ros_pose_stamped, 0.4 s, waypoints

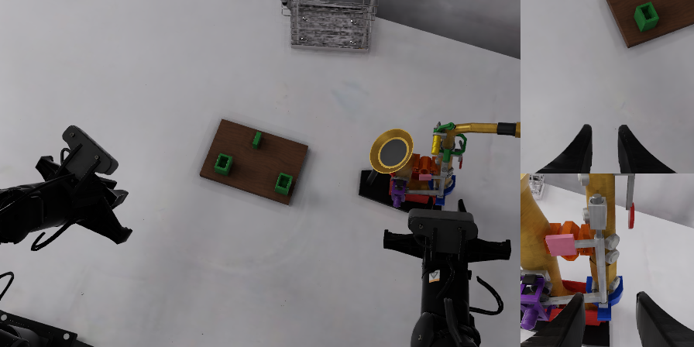R 398 -222 131, 91 6 -42, 18 -95 24, 33. L 255 242 135, 49 -20 -85, -37 -93 0, 18. Camera 91 -45 899, 32 12 -94, 34 -94 0
right_pose: {position: {x: 0.3979, y: -0.2218, z: 0.1313}, orientation: {x: 0.830, y: 0.143, z: 0.536, w: 0.054}}
right_gripper: {position: 0.0335}
left_pose: {position: {x: 0.2550, y: 0.2419, z: 0.1351}, orientation: {x: 0.944, y: -0.181, z: 0.270, w: 0.052}}
left_gripper: {position: 0.0176}

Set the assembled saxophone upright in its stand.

right_pose: {position: {x: 0.3707, y: -0.2231, z: 0.1393}, orientation: {x: 0.834, y: 0.143, z: 0.530, w: 0.053}}
right_gripper: {position: 0.0333}
left_pose: {position: {x: 0.2545, y: 0.2425, z: 0.1341}, orientation: {x: 0.944, y: -0.181, z: 0.270, w: 0.052}}
left_gripper: {position: 0.0173}
